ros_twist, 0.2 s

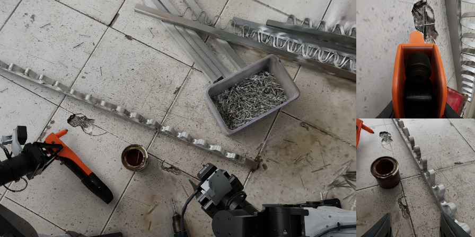R 145 -17 201, 67 50 -55, 61 -79 2, 45. L 283 364 59, 35 -67 -65, 31 -57 76, 30. Camera 109 42 1049, 21 -3 -98, -15 -99 0

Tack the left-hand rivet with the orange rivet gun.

right_twist: {linear: {x: 0.000, y: 0.000, z: 0.000}, angular: {x: 0.00, y: 0.00, z: 0.00}}
right_gripper: {position: 0.045}
left_twist: {linear: {x: 0.000, y: 0.001, z: -0.018}, angular: {x: -0.01, y: 0.02, z: 0.01}}
left_gripper: {position: 0.000}
